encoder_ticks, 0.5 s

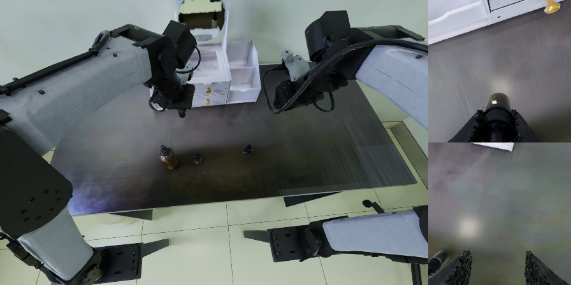R joints 4 92 80 -58 -3 -8, 363 -246 170, 34 7 -94, 21 -98 0, 44. L joints -31 117 104 -61 -4 -15, 398 55 133, 27 -8 -96, -27 -96 0, 23. Camera 55 1 568, 44 -8 -90, -9 -99 4
2092,3096,2956,1392,2018,1957,44,1693,3376,3228,1354,1999,1873,23

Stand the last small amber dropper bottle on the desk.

2092,3096,2956,1392,2018,1957,44,1594,3293,3084,1450,1959,1782,16
